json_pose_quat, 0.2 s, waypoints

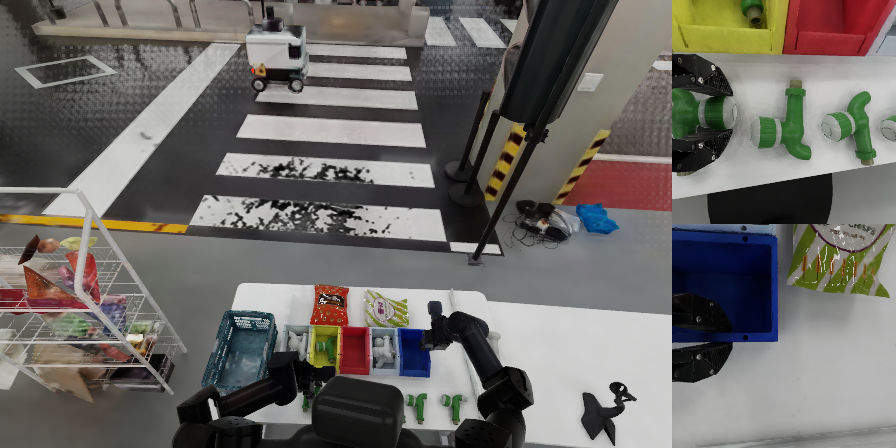R 496 -324 67, 18 0 -98, -2 -100 0, 10. L 325 111 23, -1 -29 -96, -100 8 -1, 40. Camera -100 46 1386, 70 1 -72, 3 -100 1
{"right": {"position": [0.496, -0.324, 0.067], "rotation": [0.001, 0.996, -0.009, 0.089], "gripper": 0.010}, "left": {"position": [0.325, 0.111, 0.023], "rotation": [0.103, 0.672, -0.726, 0.102], "gripper": 0.040}}

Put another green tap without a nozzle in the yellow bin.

{"right": {"rotation": [0.001, 0.996, -0.009, 0.088], "gripper": 0.000}, "left": {"position": [0.324, 0.111, 0.030], "rotation": [0.105, 0.673, -0.726, 0.097], "gripper": 0.024}}
